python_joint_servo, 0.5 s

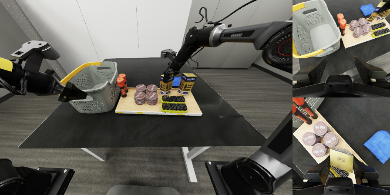R joints 19 107 -94 12 61 -32, 429 -166 171, 25 29 -92, 69 -72 -4, 56. L joints -24 51 -46 4 52 -6, 222 222 251, 55 -24 -80, -41 -91 0, 83. Camera -22 -24 439, 73 -2 -68, -4 -100 -1
right.servo_j([0.324, 1.859, -1.649, 0.202, 1.066, -0.563])
right.gripper.move(0.056)
left.servo_j([-0.424, 0.884, -0.801, 0.076, 0.903, -0.098])
left.gripper.move(0.083)

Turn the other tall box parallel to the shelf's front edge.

right.servo_j([0.441, 1.820, -1.583, -0.098, 0.967, 0.153])
right.gripper.move(0.042)
left.gripper.move(0.084)
